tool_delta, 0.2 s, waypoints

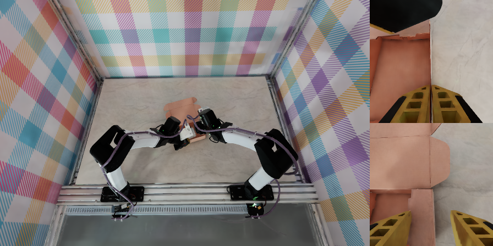R 83 879 504, -23 74 63, 95 2 32, 49. L 3 926 427, 63 75 21, 31 0 -95, 1. Camera 963, -1 86 50, 100 1 0

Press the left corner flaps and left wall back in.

R482503517498498498499 L500500500500500500499
